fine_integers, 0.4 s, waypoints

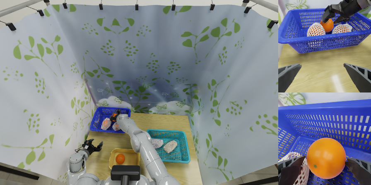R 617 200 65, 54 46 -70, 30 -89 -35, 78. L 356 306 119, 79 -22 -58, -26 -97 1, 79. Camera -47 -69 1170, 68 2 -74, 2 -100 -1
61744,19984,6486,-25392,-2347,-8695,7830,35565,30593,11917,26595,-3449,13716,7880

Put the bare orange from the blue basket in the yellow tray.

62168,20366,5781,-25406,-2328,-8690,3814,35565,30593,11917,26595,-3449,13716,7880
